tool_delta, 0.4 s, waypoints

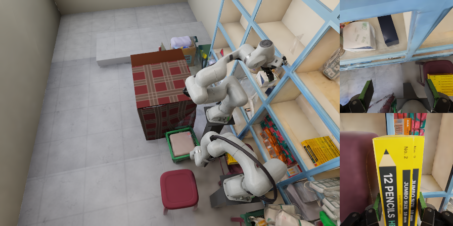R 531 1614 575, 100 -4 6, -4 -100 0, 60. L 718 974 929, 48 88 8, 9 4 -99, 88. Camera 1264, 0 85 53, 100 0 0

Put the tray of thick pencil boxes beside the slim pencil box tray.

R500587518496501500461 L500500500500500500501
